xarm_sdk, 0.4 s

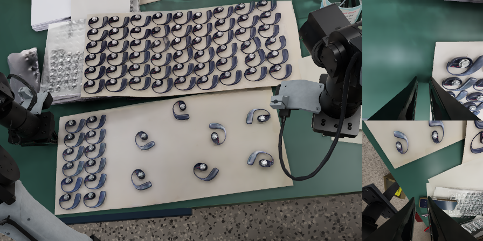R 237 -185 129, -1 -1 -100, 95 -30 0, 26. L 322 449 13, 0 2 -100, 4 -100 -2, 25. Camera 7 -22 732, 41 16 -90, -4 -98 -20
right.set_servo_cartesian([237.3, -185.2, 129.1, -179.8, 0.9, 72.3])
right.set_gripper_position(223)
left.set_servo_cartesian([321.6, 448.5, 13.3, -179.0, 0.2, 2.1])
left.set_gripper_position(214)

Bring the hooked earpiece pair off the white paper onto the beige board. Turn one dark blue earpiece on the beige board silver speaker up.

right.set_servo_cartesian([237.2, -185.2, 129.1, -179.8, 0.9, 72.4])
right.set_gripper_position(220)
left.set_servo_cartesian([319.4, 447.1, 14.4, -180.0, 0.6, 1.9])
left.set_gripper_position(206)
